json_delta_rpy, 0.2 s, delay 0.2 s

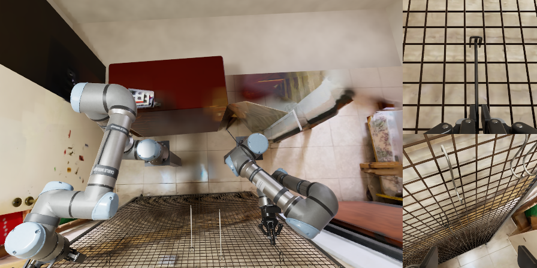R 405 -518 1595, 41 -19 -89, -40 -92 1, 88. L 506 321 1297, 96 -4 28, -4 -100 -1, 10. Camera 151 -21 2401, -20 1 -98, 6 100 0

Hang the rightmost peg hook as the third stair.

{"left": {"position": {"x": 0.1, "y": 0.1, "z": -0.1}, "grip": 0.25}}
